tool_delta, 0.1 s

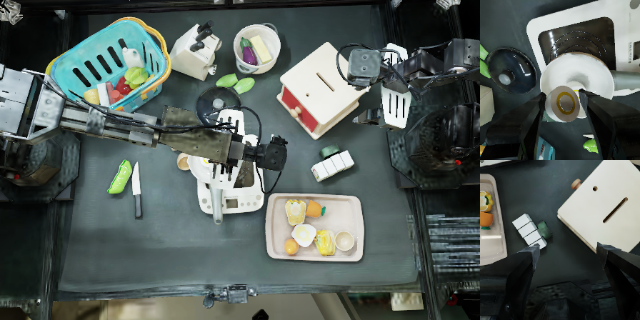R 229 721 307, -42 90 6, 13 -1 99, 61. L -35 810 237, 2 97 25, -13 25 -96, 35. Camera 935, 0 97 26, 100 0 0

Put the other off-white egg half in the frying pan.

R500500500500500500501 L500500500500501500465
